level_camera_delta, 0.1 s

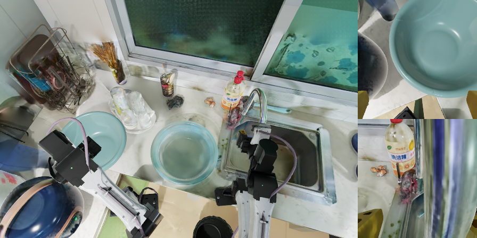R 285 741 343, 14 41 90, 99 1 -16, 61. L -361 677 226, -44 83 35, 61 -1 79, 94. Camera 972, -1 87 49, 100 1 0

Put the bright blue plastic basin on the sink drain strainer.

R502497499501501500501 L500500500500500500500
